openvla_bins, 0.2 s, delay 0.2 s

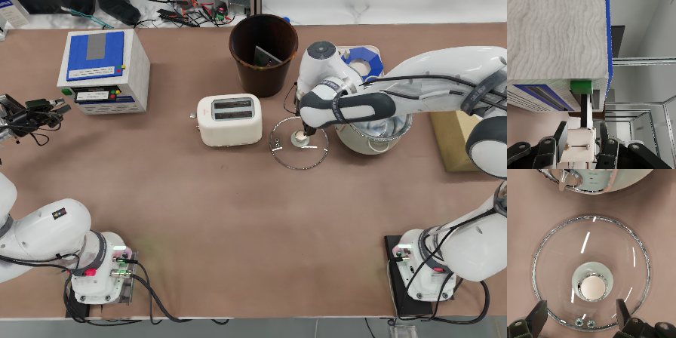R 171 -155 1062, 0 39 92, 29 88 -38, 76. L -659 -222 1046, 85 -49 21, 3 -37 -93, 35. Camera 1061, -1 -35 -94

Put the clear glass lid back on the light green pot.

128 128 129 128 128 128 227 128 128 128 128 128 128 106
